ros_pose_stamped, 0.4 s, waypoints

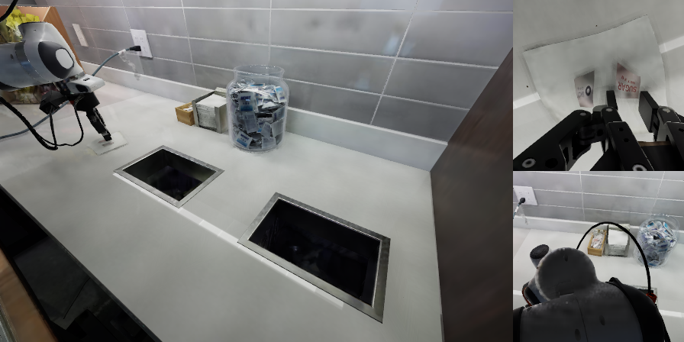R 495 273 23, 11 -4 -99, 36 93 0, 29. Camera 227 -578 403, 66 43 -61, 56 -83 2
pose: {position: {x: 0.4952, y: 0.2727, z: 0.0225}, orientation: {x: 0.181, y: 0.982, z: -0.012, w: 0.057}}
gripper: {position: 0.0288}

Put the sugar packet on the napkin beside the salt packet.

pose: {position: {x: 0.4941, y: 0.2723, z: 0.0338}, orientation: {x: 0.181, y: 0.982, z: -0.013, w: 0.058}}
gripper: {position: 0.0293}
